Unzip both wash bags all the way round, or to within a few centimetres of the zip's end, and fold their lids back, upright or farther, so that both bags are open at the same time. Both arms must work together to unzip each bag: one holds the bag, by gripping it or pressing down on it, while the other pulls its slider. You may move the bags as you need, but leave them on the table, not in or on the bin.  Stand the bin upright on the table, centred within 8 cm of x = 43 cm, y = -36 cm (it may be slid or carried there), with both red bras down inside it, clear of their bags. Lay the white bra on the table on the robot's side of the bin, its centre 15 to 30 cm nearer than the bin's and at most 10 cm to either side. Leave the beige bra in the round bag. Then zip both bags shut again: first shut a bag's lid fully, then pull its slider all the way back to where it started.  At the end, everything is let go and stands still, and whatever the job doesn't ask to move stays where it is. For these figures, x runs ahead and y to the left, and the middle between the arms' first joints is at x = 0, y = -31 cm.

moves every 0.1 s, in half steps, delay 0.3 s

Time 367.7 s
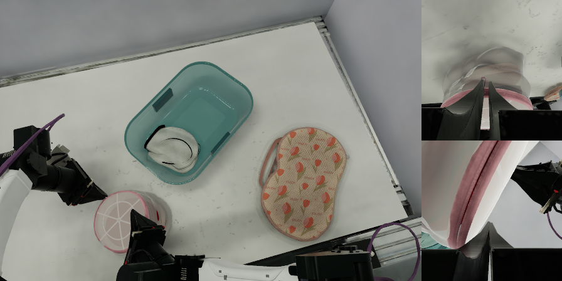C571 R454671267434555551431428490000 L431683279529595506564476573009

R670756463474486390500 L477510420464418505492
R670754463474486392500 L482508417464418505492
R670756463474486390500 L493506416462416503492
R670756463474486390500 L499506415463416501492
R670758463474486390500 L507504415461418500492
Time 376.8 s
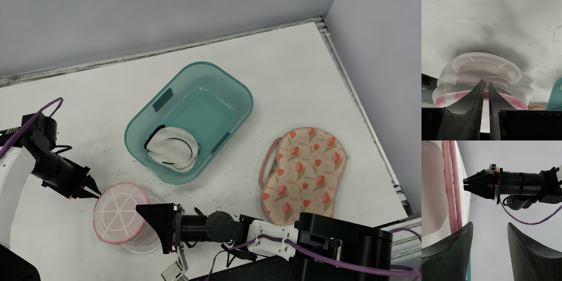C571 R461661268400502500498400500041 L428681279516597482547508588009

R461440509
R450442510
R443454512
R448474509500502494500
R453490505498502491500
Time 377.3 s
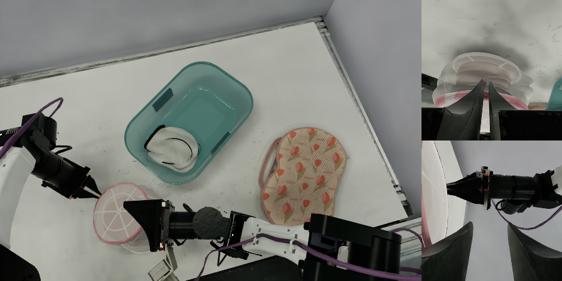C571 R456655269400503500497400500041 L428681279516597482547508588009

R471516501499502489500
R483534502497502487500
R494544507497504487500
R496538507499504487500
R496530507498504491500
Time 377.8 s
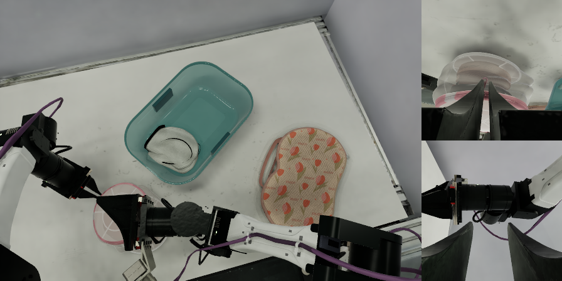C571 R446643270400499499501400499041 L428681279516597482547508588009

R496528507500504492500
R496524507500502494500
R497514503
hold
R500494502
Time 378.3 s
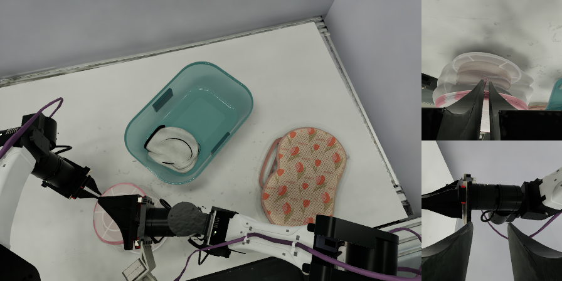C571 R446647270400504500496400500041 L428681279516597482547508588009

R500492502
R500494500
R500494500
R500494500
R500494500
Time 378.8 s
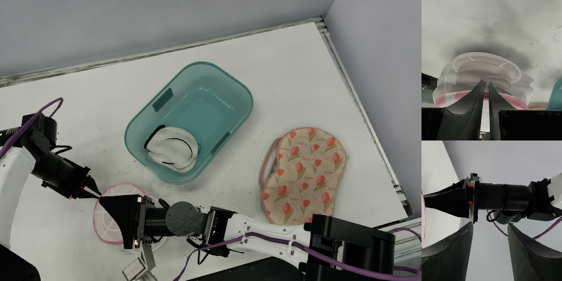C571 R445649270400506500494400501041 L428681279516597482547508588009

R502496500
R502496500
R500496500
hold
hold
R500496500
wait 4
R527502499
R554510499
R592518497
R621526496
R619526495
R605528494502500507500
R569546487502498507500
R544564482
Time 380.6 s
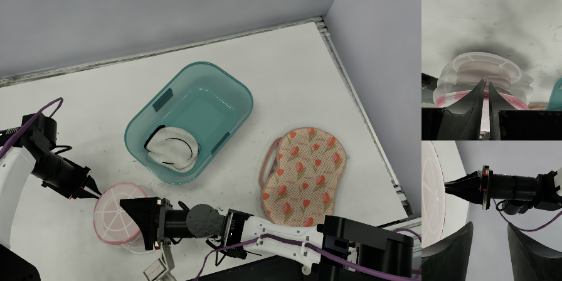C571 R455653270400508500492400501041 L428681279516597482547508588009

R516550487
R502548490
R502532492
R500518494
R500516492
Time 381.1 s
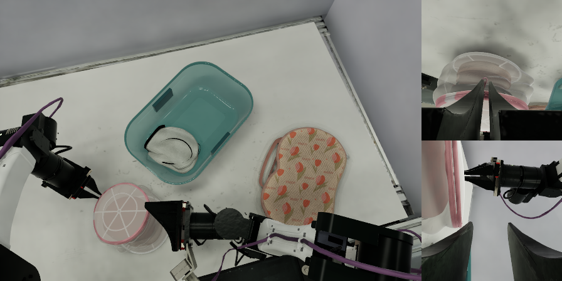C571 R466661269400505501495400500041 L428681279516597482547508588009

R502516492
R501514494
R503510495
R503512495
R503512495
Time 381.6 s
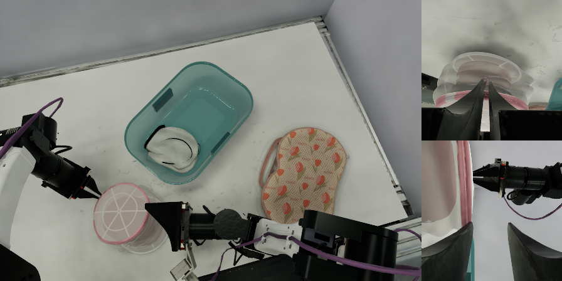C571 R465663269400504501496400500041 L428681279516597482547508588009

R503514495
R503514497
R504512499
R504508501
R504504501
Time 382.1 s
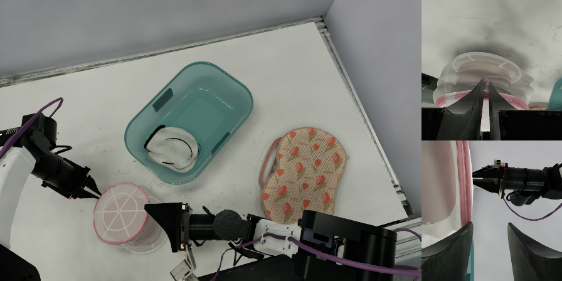C571 R465663268400503500497400499041 L428681279516597482547508588009

R504504501
R504506501
R504506501
R504504499
R504504499
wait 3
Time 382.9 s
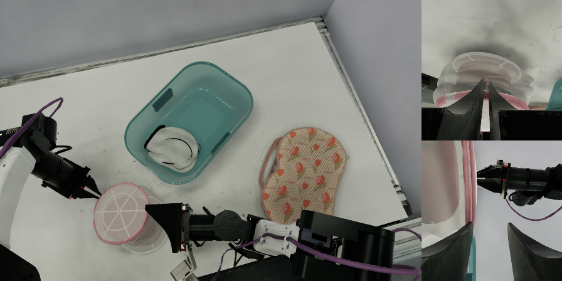C571 R466664268400504500496400500041 L428681279516597482547508588009

hold
R496494501
R492492500
R485494500
R479494501
R471496501
R465496501
R467498502
R475498502
R473490499
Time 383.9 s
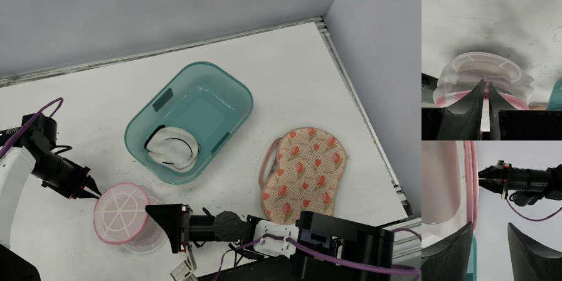C571 R465664268400504500496400500041 L428681279516597482547508588009

R471482499
R469476500
R469470500 L504498501
R471470499 L508498502
R476468498 L508498500
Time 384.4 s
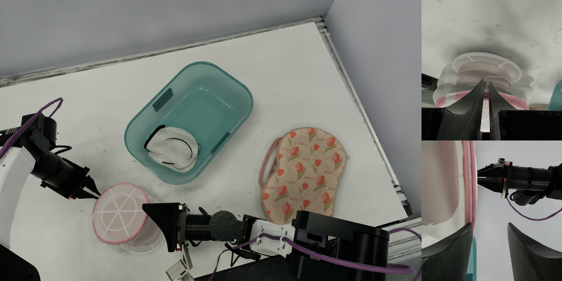C571 R464665269400505502495400500041 L428681279515597482547509588009

R476468496 L510498501
R478468497 L510496501
R478468497499496504500 L510496501
R479468495501496504500 L511496499
R481468495500496506500 L511496499
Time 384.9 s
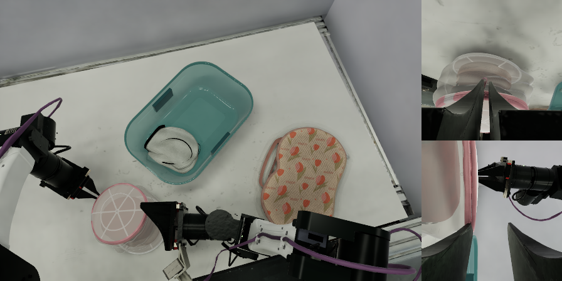C571 R462665269400507503493400500041 L427681279514597482548509587009

R483468494500496506500 L511496499
R483468494500496506500 L511496499
R487470493500496506500 L511496499
R494472492500496506500 L511496497
R500476492500494508500 L511496499
R504478493500494508500 L511496499
